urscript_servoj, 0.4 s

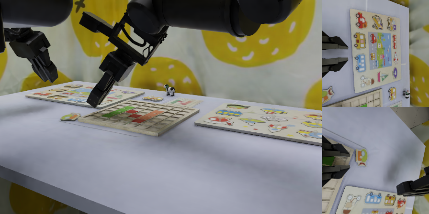R joints -29 -32 74 -120 9 45 54, 212 63 48, -22 54 -81, 93 38 0, 20. L joints 43 32 11 -149 69 60 48, 229 249 87, 50 0 -87, 0 -100 0, 20. Camera -329 -446 218, 83 50 -25, 52 -85 0
servoj([-0.5096, -0.5585, 1.2834, -2.0859, 0.1495, 0.7811, 0.9494]) # right
rq_move(207) # right
servoj([0.7531, 0.5636, 0.1956, -2.5930, 1.2077, 1.0542, 0.8305]) # left
rq_move(208) # left

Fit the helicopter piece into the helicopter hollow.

servoj([-0.5464, -0.5361, 1.3217, -2.0530, 0.1607, 0.7227, 0.9867]) # right
rq_move(203) # right
rq_move(203) # left
